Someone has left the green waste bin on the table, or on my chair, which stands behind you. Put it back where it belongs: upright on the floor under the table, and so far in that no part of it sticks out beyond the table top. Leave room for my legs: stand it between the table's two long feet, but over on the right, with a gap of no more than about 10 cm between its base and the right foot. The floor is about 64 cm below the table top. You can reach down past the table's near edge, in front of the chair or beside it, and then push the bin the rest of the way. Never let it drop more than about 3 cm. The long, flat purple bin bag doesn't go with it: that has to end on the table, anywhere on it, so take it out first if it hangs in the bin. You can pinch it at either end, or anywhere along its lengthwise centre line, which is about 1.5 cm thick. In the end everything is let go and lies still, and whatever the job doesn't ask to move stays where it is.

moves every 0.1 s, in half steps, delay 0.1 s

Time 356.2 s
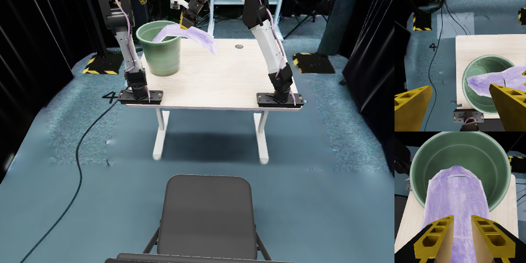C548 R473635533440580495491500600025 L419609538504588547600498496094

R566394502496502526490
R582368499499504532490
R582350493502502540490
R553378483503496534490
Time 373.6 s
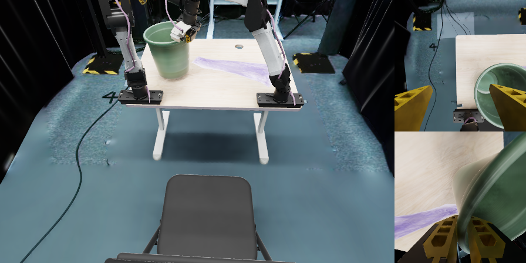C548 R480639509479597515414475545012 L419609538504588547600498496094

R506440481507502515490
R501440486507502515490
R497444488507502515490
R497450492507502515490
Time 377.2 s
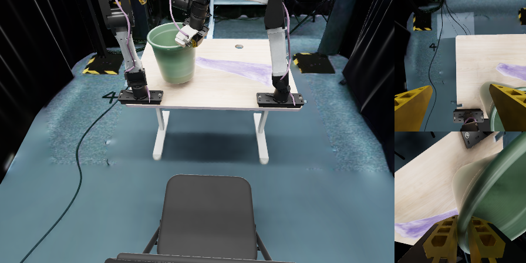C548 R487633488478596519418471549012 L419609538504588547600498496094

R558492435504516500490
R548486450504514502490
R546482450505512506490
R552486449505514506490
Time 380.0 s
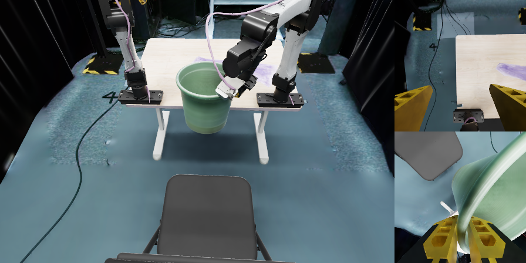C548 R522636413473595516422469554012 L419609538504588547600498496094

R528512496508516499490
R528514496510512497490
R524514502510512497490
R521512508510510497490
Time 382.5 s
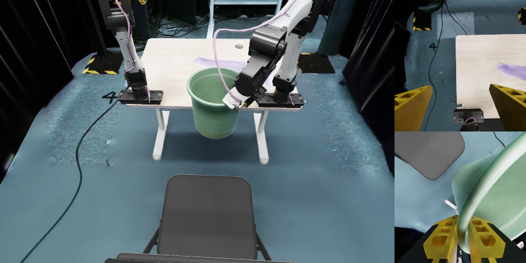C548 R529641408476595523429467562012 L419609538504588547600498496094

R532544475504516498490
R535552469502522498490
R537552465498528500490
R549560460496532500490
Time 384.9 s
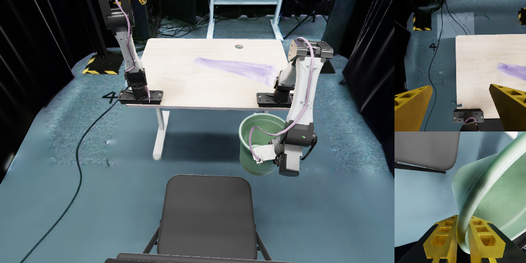C548 R565695388497593536482464592013 L419609538504588547600498496094

R527574514503522492490
R524572520501520492490
R518574523499518492490
R515584531501518492490
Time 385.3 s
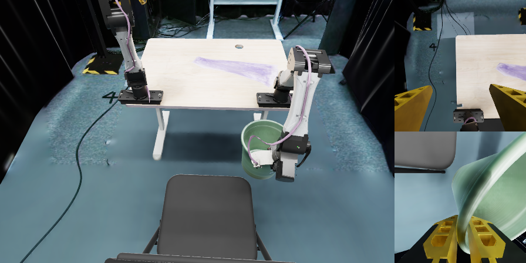C548 R567706390500593536491464593013 L419609538504588547600498496094

R515572529503516492490
R511570533501514492490
R503568536499514492490
R500576546501514492490
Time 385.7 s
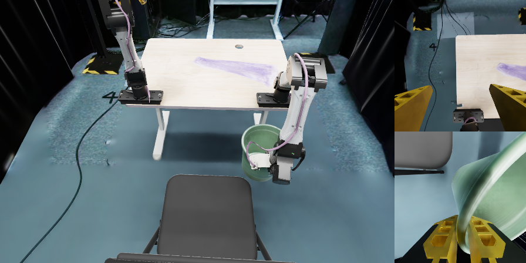C548 R567718395501594535495465593013 L419609538504588547600498496094

R502564542503512492490
R502562546503508492490
R500562548501506492490
R495570559501506494490
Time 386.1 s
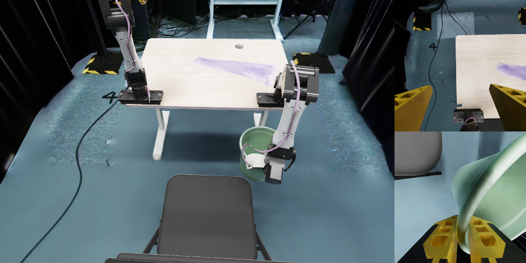C548 R566728400502594535499465594013 L419609538504588547600498496094

R497556554503504492490
R495554559503500494490
R493554557501498494490
R490564565501498494490
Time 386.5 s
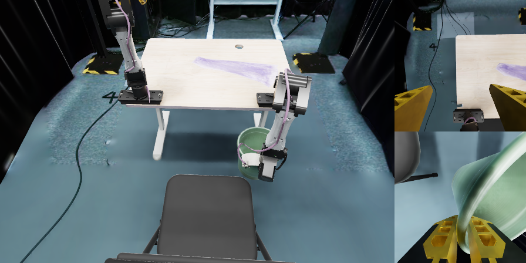C548 R564737408503594535502465594013 L419609538504588547600498496094

R493552561503498494490
R491552561503498494490
R489552557501498494490
R488562565501498494490
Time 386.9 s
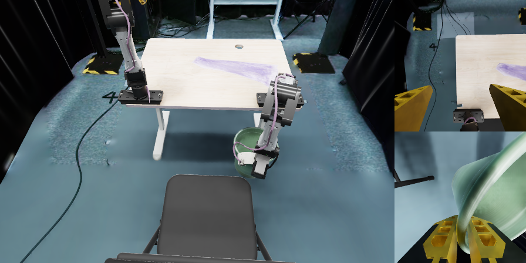C548 R560747416503594534503466594013 L419609538504588547600498496094

R493548563503498494490
R494550565505498493490
R489554561503500494490
R486564564501500494490
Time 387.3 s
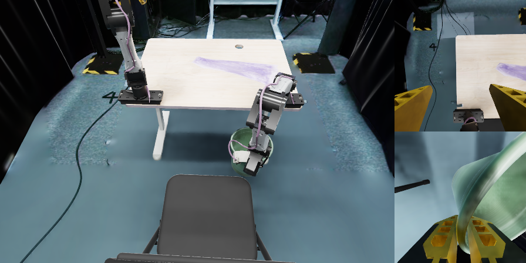C548 R558755424503594535504465594013 L419609538504588547600498496094

R491552555501500492490
R490552551501500494490
R488558545501500494490
R484570550499502494490
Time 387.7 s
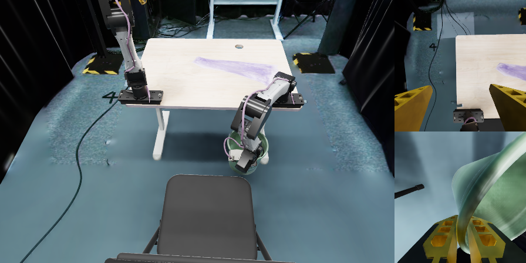C548 R553765432505594534508465594013 L419609538504588547600498496094

R494556549501502494490
R499556552503502492490
R501560552503502492490
R498570550501502494490
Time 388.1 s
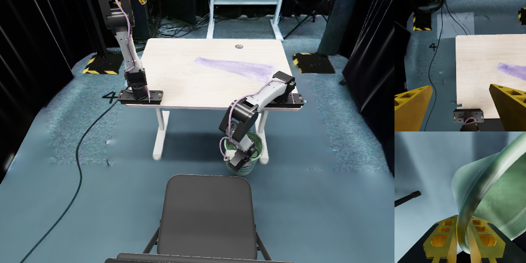C548 R550776437506594533512466593013 L419609538504588547600498496094

R501574556501504494490
R507574556501504494490
R512560545501502492490
R513552537501500492490
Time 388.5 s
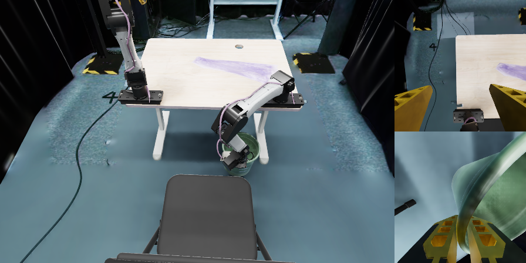C548 R548788444507594532518467593013 L419609538504588547600498496094

R515546531501498492490
R514544527501500494490
R522530526503500492490
R526524524503500492490
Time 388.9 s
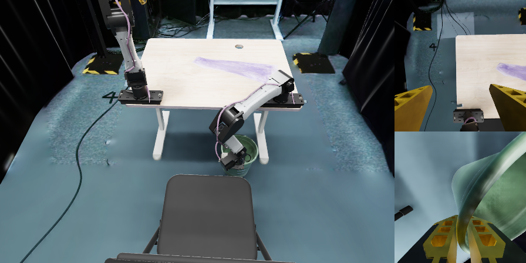C548 R546794446507595531519468593013 L419609538504588547600498496094

R526520522503498492490
R526522520503498492490
R526520522503500490490
R528516522503500490490
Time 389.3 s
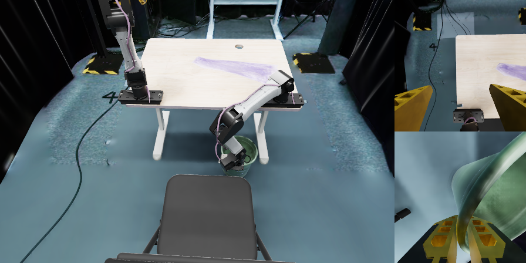C548 R546798447506595531519468593013 L419609538504588547600498496094

R528514522503500490490
R532514521505498490490
R532514521505498488490
R532510521505498488490
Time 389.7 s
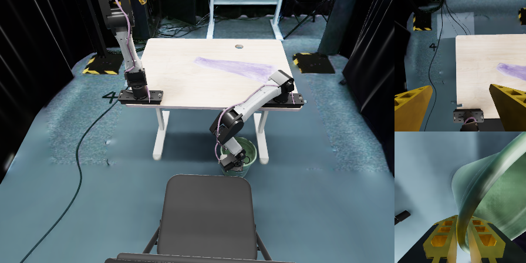C548 R545801447506595531520469593013 L419609538504588547600498496094

R534502521505498488490
R534500519505500488490
R534500521505500488490
R534500521505500488490
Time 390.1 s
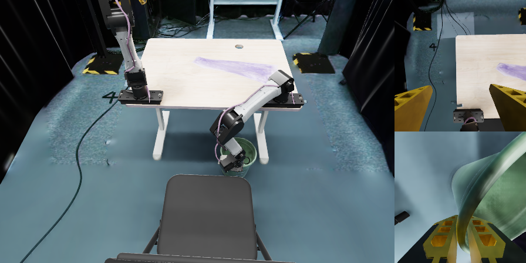C548 R546802447506595531519468593013 L419609538504588547600498496094

R530500517503500490490
R521498512503500492490
R510498505
R504498500
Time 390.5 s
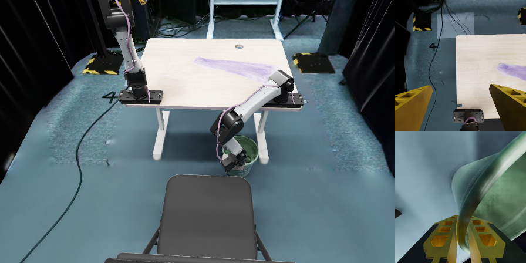C548 R549802450510594533518465592013 L419609538504588547600498496094

hold
hold
hold
R500500498498500500520
R500500498498500500520
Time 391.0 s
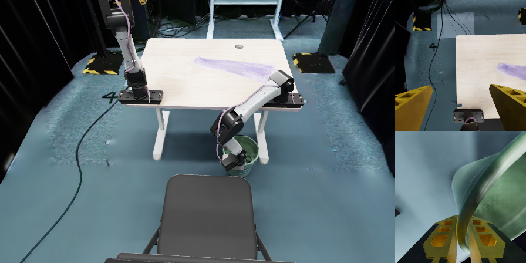C548 R550801450511594534517465592015 L419609538504588547600498496094

R500500498498500500517
R493502495
R489502493
R489504491
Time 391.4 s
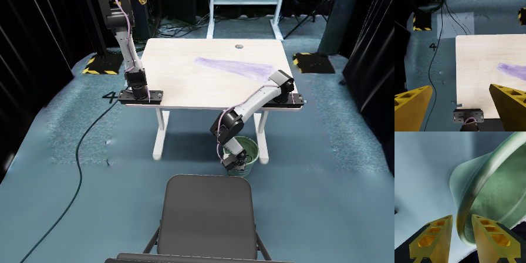C548 R551801451512593535517464592031 L419609538504588547600498496094

R491492509503504506500
R492480527507508505500
R496480541513504507500
R490484541517500509500
R481492532517494511500
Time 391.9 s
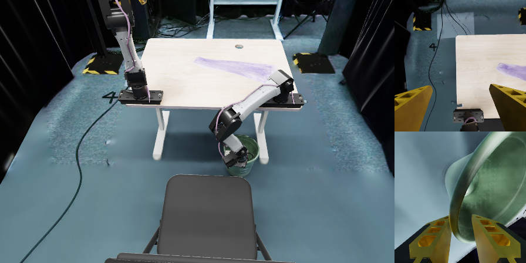C548 R554799456514592538520460589031 L419609538504588547600498496094

R478496520511496511500
R486498519511496509500
R494498523511496507500
R498498524512496505500
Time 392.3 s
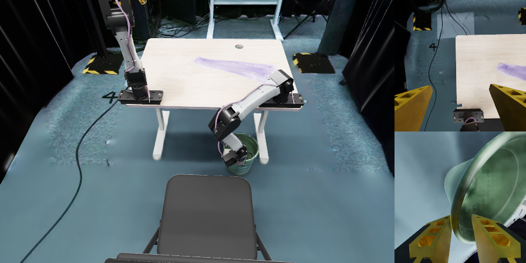C548 R551798459510590542520457588031 L419609538504588547600498496094

R504498528512496503500
R509498529512496503500
R511500531512496503500
R508500525510496503500
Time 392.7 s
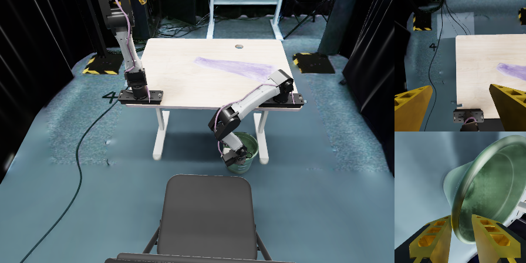C548 R551798462507588546520453586032 L419609538504588547600498496094

R508500519508498501500
R505498514506498501500
R505500510
R505500510
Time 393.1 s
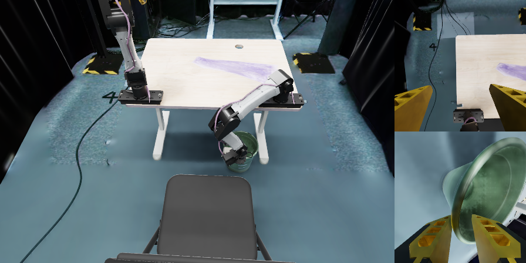C548 R551798463507588548520452585032 L419609538504588547600498496094

R507500509
R507500507
R505500506
hold
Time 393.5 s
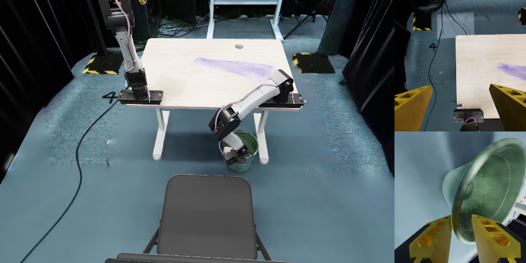C548 R552798464506587549519450585032 L419609538504588547600498496094

hold
hold
hold
R496480478500500500515
R490462457500500500515
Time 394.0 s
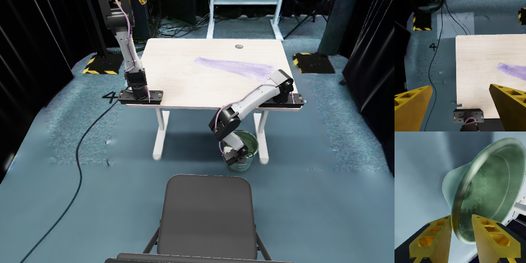C548 R552798464506586550519450584039 L419609538504588547600498496094

R492430428498498498540
R481408403492498501540
R492398388486500499532
R512398388482500498513
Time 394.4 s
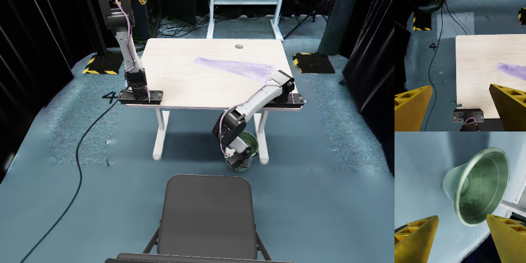C548 R552787456503585552512448585085 L419609538504588547600498496094

R539398396482500496506
R554398403481500494500
R540432432485506493500
R520468452490510495500
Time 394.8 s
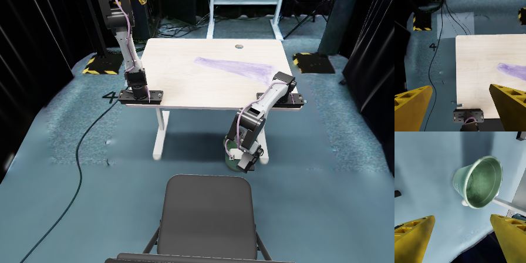C548 R556771442499589546503454589093 L419609538504588547600498496094

R508494473492514497500
R507496483496512496500
R505496484496510496500
R505496486496508496500
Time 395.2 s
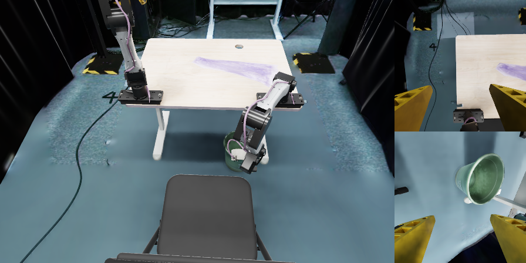C548 R558769439500590544505456590093 L419609538504588547600498496094

R501496484496506496500
R497496484
R495498486
R495500490
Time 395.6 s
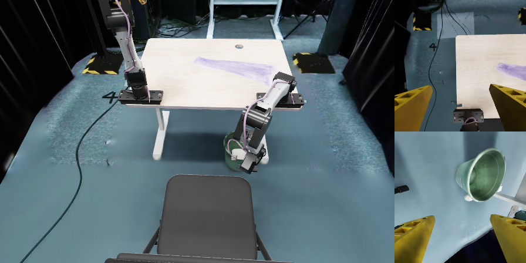C548 R559768438503590543507457590093 L419609538504588547600498496094

R498500496
hold
hold
hold
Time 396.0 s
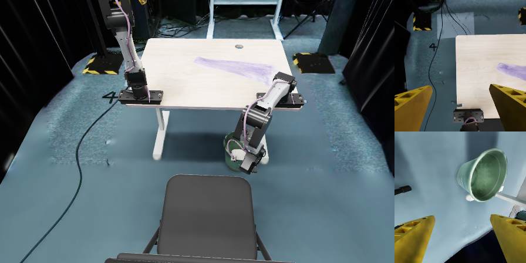C548 R558768437504590542508457590093 L419609538504588547600498496094

hold
hold
hold
hold
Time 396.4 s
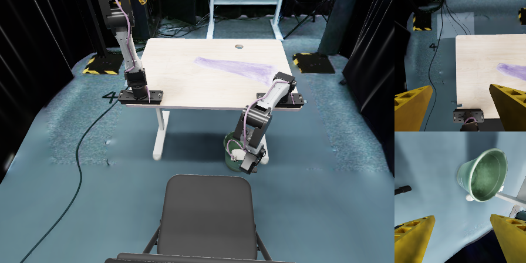C548 R558768437504590542508457590093 L419609538504588547600498496094

hold
hold
hold
hold
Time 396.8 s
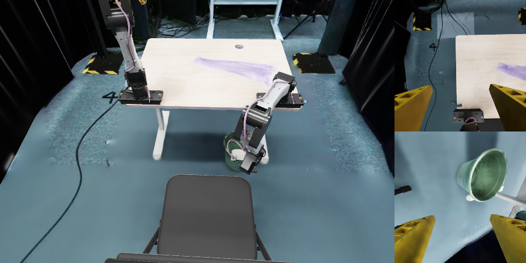C548 R558768437504590542508457590093 L419609538504588547600498496094

hold
hold
hold
hold
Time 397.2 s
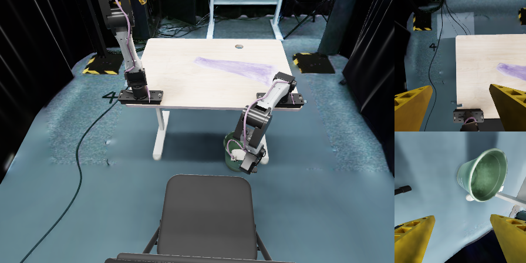C548 R558768437504590542508457590093 L419609538504588547600498496094

done
